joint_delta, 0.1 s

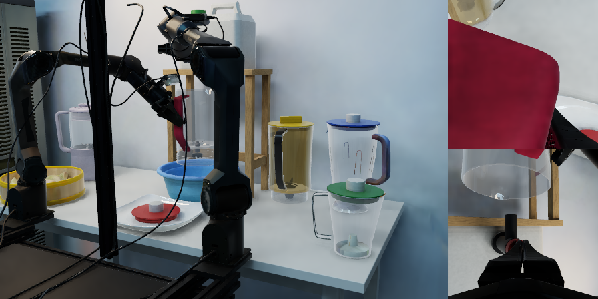R joints 54 90 -101 -44 48 45, 347 14 438, 86 37 -35, -39 92 1, 0. L joints -27 88 -76 -43 55 65, 293 7 257, 20 -69 -70, -96 -27 -1, 18. Camera -817 -725 421, 87 46 -18, 47 -88 -1

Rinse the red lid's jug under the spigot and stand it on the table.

R533475533464523542500 L500500500500500500482
